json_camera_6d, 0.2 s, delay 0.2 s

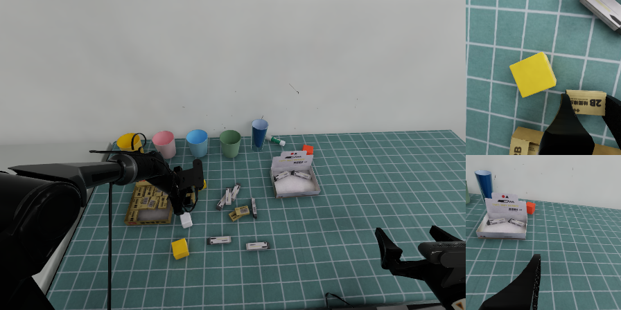R 360 162 429, 7 -47 88, 99 -8 -12, 100. L -135 134 653, 26 52 81, 17 81 -57, 38. Camera 603, 1 -66 -75
{"right": {"position": [0.360, 0.162, 0.429], "rotation": [-0.125, -0.882, -0.455, 0.990, -0.080, -0.116], "gripper": 0.100}, "left": {"position": [-0.135, 0.134, 0.653], "rotation": [0.952, -0.281, -0.122, 0.166, 0.807, -0.567], "gripper": 0.038}}

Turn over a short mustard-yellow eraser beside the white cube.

{"right": {"position": [0.360, 0.162, 0.429], "rotation": [-0.126, -0.881, -0.456, 0.990, -0.081, -0.117], "gripper": 0.100}, "left": {"position": [-0.137, 0.138, 0.656], "rotation": [0.950, -0.291, -0.116, 0.175, 0.801, -0.572], "gripper": 0.031}}
